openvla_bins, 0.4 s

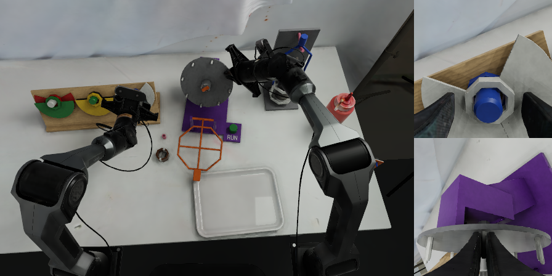R 67 -195 843, -53 -13 84, 53 72 45, 5. L -232 -125 892, -6 -59 81, 94 24 24, 57. Camera 871, -1 -42 -91

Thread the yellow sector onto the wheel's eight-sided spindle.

128 128 128 128 128 128 0 104 144 109 129 150 98 148
